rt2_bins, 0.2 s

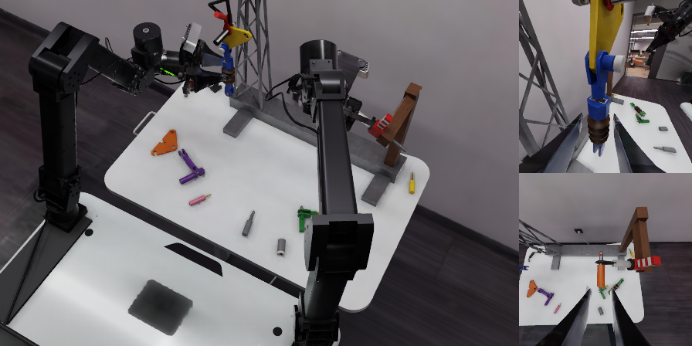R 348 -168 348, 60 -2 -80, -4 -100 0, 27. L 418 132 255, 35 -94 -1, -94 -35 4, 44. Camera -399 -397 1233, 51 27 -82, 48 -88 0

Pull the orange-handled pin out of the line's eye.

0 128 128 127 128 128 128 174 128 128 128 128 128 128 124
